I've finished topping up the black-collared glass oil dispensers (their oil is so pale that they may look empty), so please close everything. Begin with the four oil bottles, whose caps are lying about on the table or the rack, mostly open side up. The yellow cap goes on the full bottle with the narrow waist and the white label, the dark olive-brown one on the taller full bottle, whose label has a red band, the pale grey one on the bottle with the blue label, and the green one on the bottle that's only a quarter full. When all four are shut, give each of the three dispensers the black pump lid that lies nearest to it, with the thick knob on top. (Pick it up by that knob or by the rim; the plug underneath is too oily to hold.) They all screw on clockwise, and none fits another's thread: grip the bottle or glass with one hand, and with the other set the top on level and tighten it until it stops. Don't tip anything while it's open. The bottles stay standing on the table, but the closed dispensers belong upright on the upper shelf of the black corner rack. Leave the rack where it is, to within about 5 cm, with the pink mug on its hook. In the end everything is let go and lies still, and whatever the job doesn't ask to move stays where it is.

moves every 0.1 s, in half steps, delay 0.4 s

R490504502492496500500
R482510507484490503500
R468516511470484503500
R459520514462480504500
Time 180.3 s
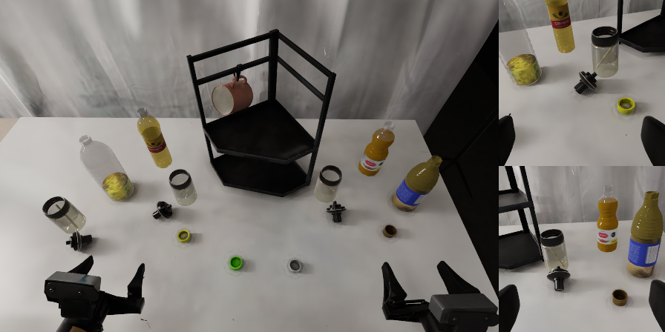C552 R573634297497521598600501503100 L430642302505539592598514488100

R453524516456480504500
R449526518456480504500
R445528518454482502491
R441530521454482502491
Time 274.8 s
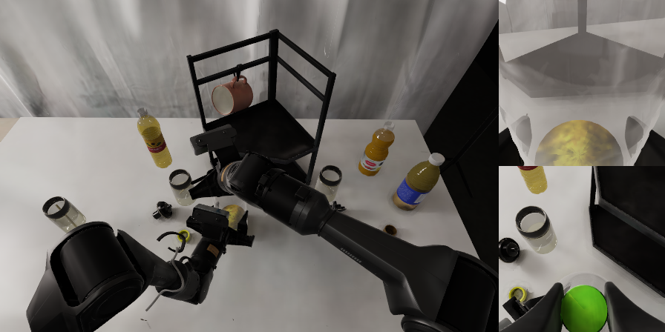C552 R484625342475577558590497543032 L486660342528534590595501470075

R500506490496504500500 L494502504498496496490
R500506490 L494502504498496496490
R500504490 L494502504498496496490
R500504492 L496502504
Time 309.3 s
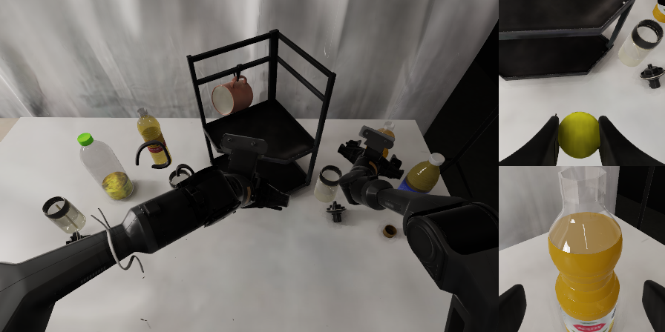C552 R587652381552539576583499444090 L501625333526579556593494464032

R504506508 L504496500
R502504506 L502496500
R502502506 L502496498
R504504506 L504496498
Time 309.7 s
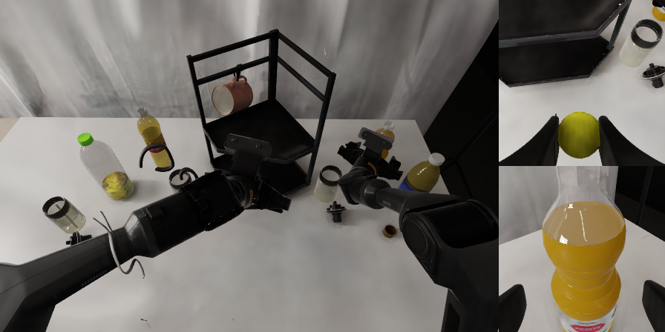C552 R588654382552540575583498444090 L502624333526577558592499461032

R502504506 L504496500
R502502504 L504496500
L502498500
L502498500
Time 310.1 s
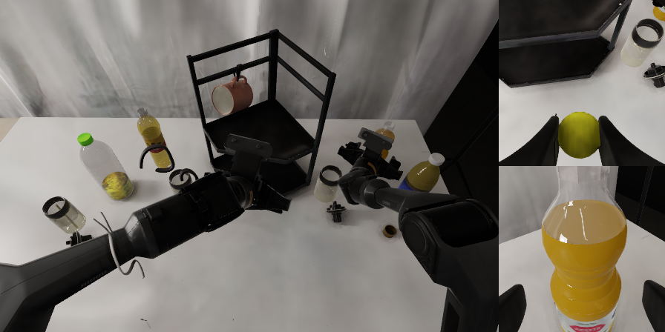C552 R588655382552540576583498444090 L502624333525577558592500461032

hold
hold
R502512506498500500500
R509524514
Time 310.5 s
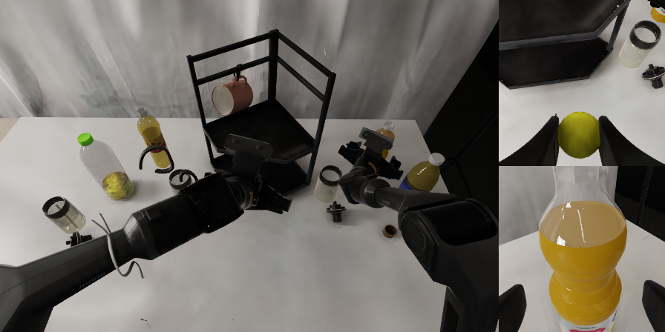C552 R588655383552539576583499444090 L502624333526577559592499460032

R513534517
R513538517
R509526512
R507520512
R507516512
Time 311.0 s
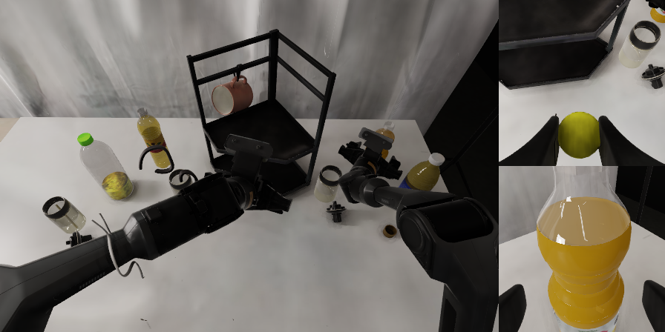C552 R589657384553540575582498443090 L502624333526576559592499460032

R507516512
R504518510
R504518508
R504516508
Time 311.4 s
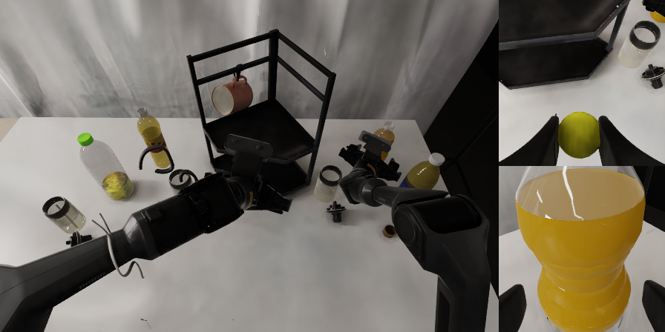C552 R591662386553540575582498443090 L502624333526576559592499460032

R504514508
R504510506
R502506504
hold
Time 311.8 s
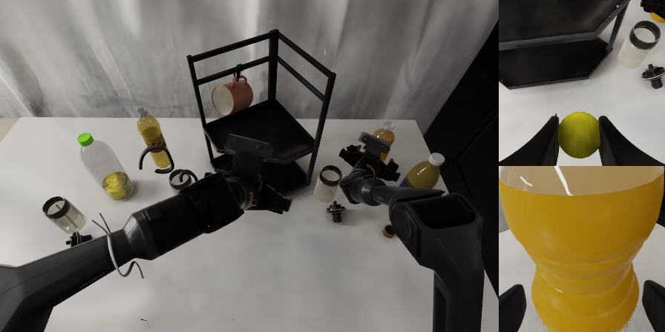C552 R592664388553540575582498443090 L502624333526576559592499460032

R498500500500500498460
R498500500500500500460
R498500500500500500460
R498500500500500500460
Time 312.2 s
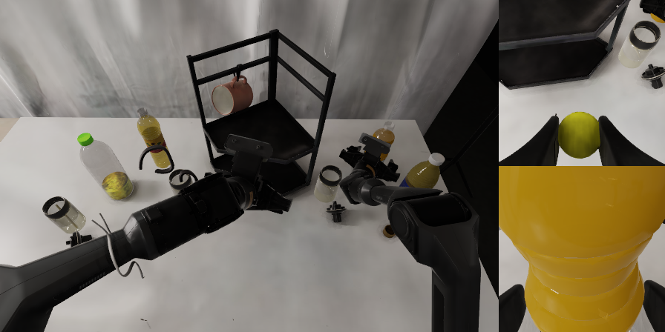C552 R593666388553540575582498443090 L502624333526576559592499460032

R498500500500500500460
R498500500500500500460
hold
hold
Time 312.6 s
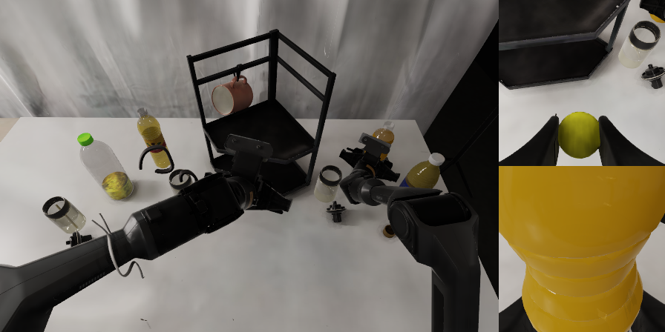C552 R593666389553540575582498443061 L502624333526576559592499460032

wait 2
R504482502504502496490
R508464506510504494490
R514438505514506493490
R518410507518508491490
R514386501518510491490
R510362496518510491490
R499354480518514493490
R491360468518518495490
R482378451516522495490
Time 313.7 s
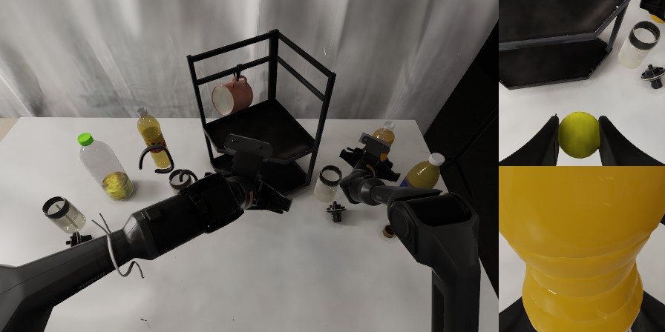C552 R593665388553540574582498443061 L502624333526576559592499460032

R479396437514524495490
R479412427510524496490
R480422421506524498490
R482424419504520498490
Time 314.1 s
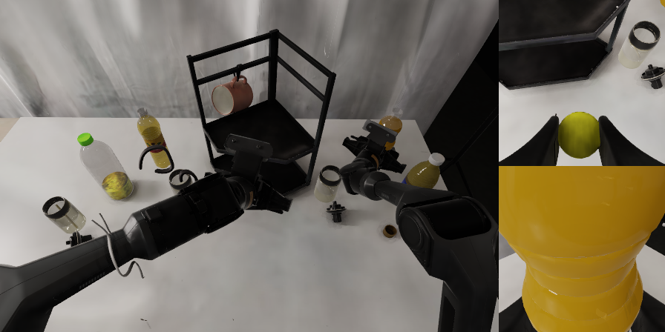C552 R591650385558536573578500438061 L502624333526576559592499460032

R484426417502516498490
R485420423502504498490
R483414431500492496490
R478410451502474496490
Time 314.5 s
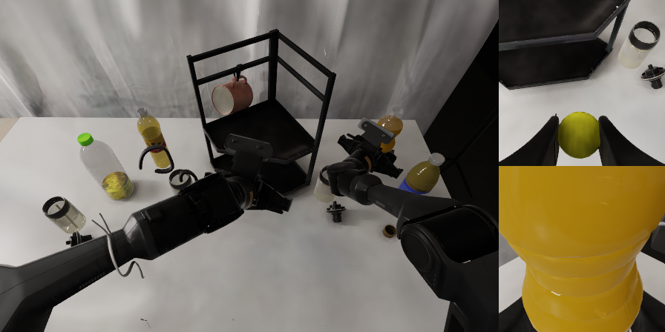C552 R585642375565536567571501430061 L502624333526576559592499460032

R471412469504462494490
R453422480506454494490
R435430485508452492490
R423444481508458494490
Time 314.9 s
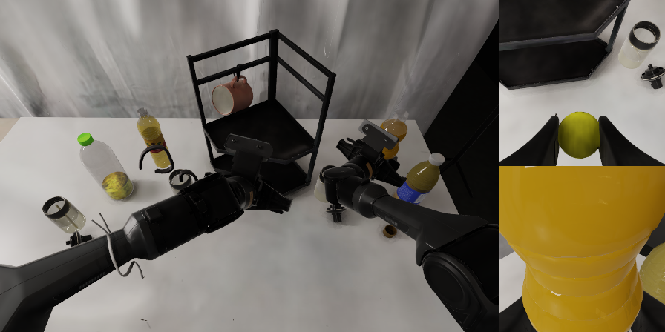C552 R581633363565539566571500430061 L502624333526576559592499460032

R417454478508466496490
R419464472506474496490
R422470465506480498490
R426476459506486498490
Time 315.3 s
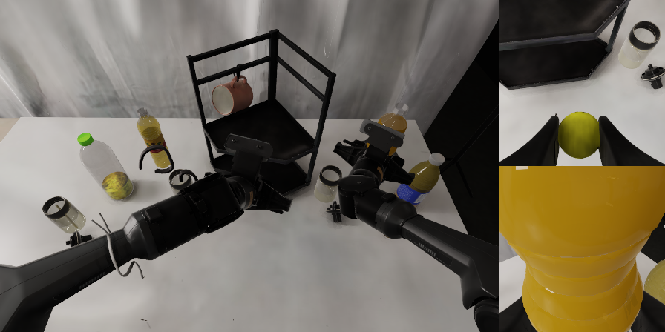C552 R573626359549539578585499447061 L502624333526576559592499460032

R434480453506492500490
R444488450508486500490
R450494452512480499490
R456510462514472499490
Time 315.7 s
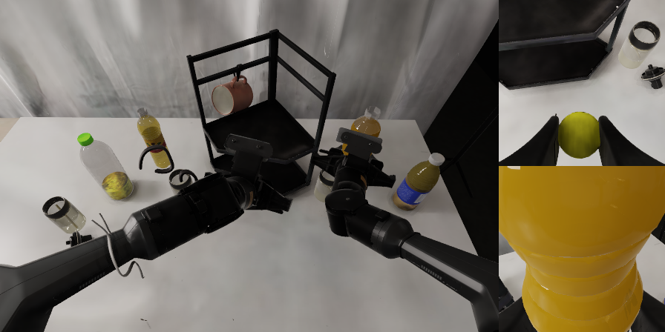C552 R557625355535539585593499462061 L502624333526576559592499460032

R459522474514468499490
R453528480514470499490
R443528481514472501490
R437530481514476501490
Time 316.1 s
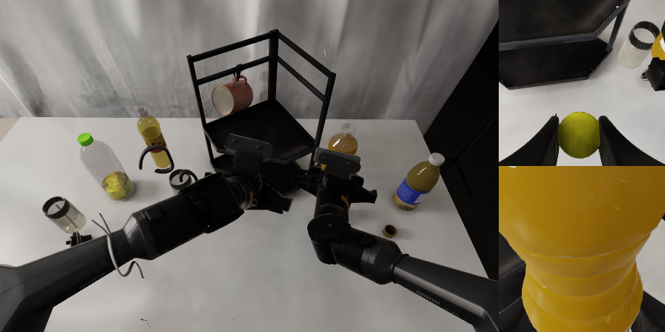C552 R546628347526540588596498472061 L502624333526576559592499460032

R435532481514478501490
R443534483514480501490
R451534484516482501490
R462540490516486503490
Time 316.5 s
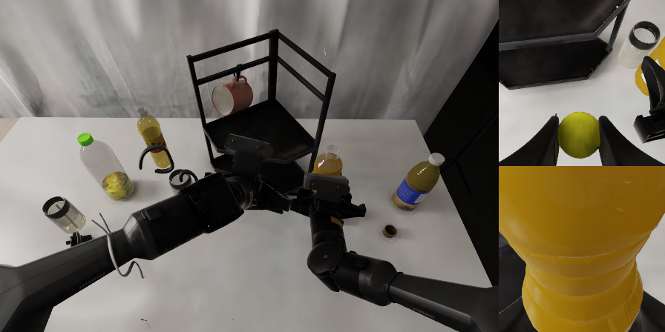C552 R538637343512537592599498488061 L502624333526576559592499460032

R470544493516488505490
R482534501516494505490 L512502491500502500500
R492520504516496505490 L523502481
R496506506514498503490 L541504468498504502500
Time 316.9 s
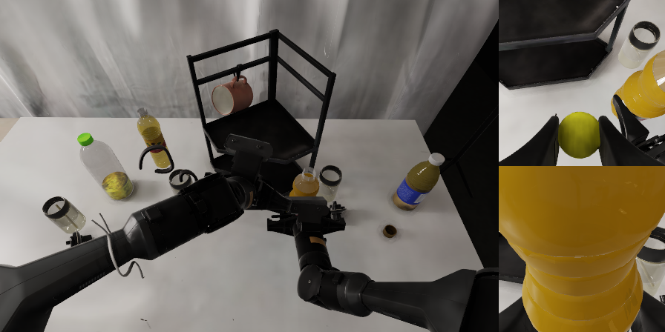C552 R527649339500537593600498501061 L502624333526576559592499460032

R500498506514500503490 L548508462
R500488506514500503490 L535512472496502504500
R502490504510500502490 L531514477
R502492502506500502490 L527512479498500504500
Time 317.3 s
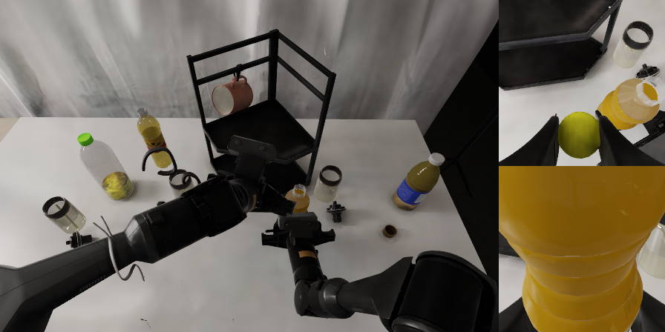C552 R524660338495537593600499505061 L505623331528576559591499458032

R502494500504500500490 L529512477
R502492500 L523512481498500504500
R502494500504500500490 L518514493
R502492500504500502490 L512516503
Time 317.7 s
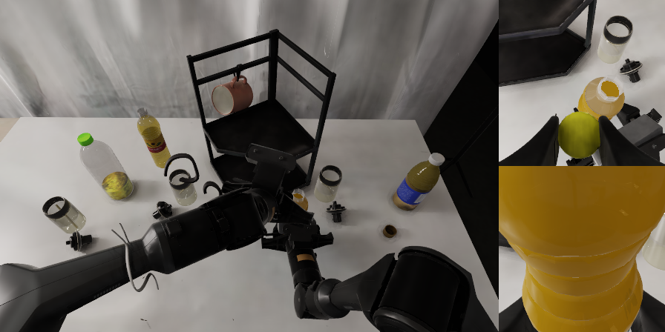C552 R524664337495537593600499506061 L512623325529577558590499456032

R502492500504500502490 L510518510
R502490500502500502490 L510518510
R502494498 L512516509
R504498498500498500490 L512516509500500500500
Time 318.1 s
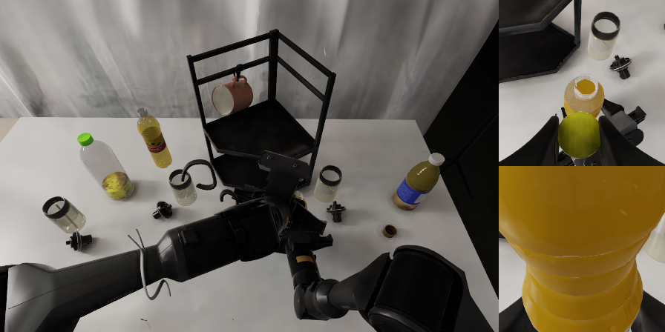C552 R524666337495539592600498506061 L516624323529577557589499455032

R504498498 L510512508
R502498498 L506508506
R502498496 L502506506
R502496496 L502506506
